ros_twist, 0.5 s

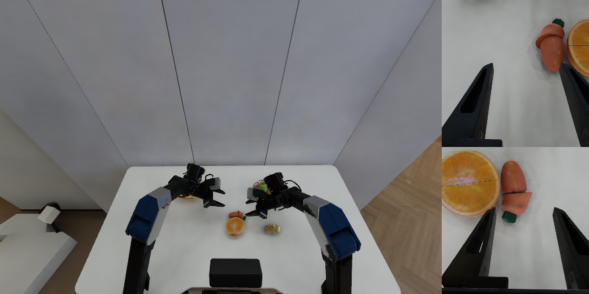R 347 -75 82, 9 72 -69, 99 -12 1, 53. L 382 38 96, 2 -81 -59, -100 -3 0, 60. Camera -47 11 863, 70 4 -71, 3 -100 -3

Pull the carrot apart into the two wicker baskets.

right_twist: {linear: {x: -0.010, y: 0.021, z: -0.092}, angular: {x: 0.00, y: -0.01, z: 0.09}}
right_gripper: {position: 0.046}
left_twist: {linear: {x: 0.000, y: 0.000, z: 0.000}, angular: {x: 0.00, y: 0.00, z: 0.00}}
left_gripper: {position: 0.060}
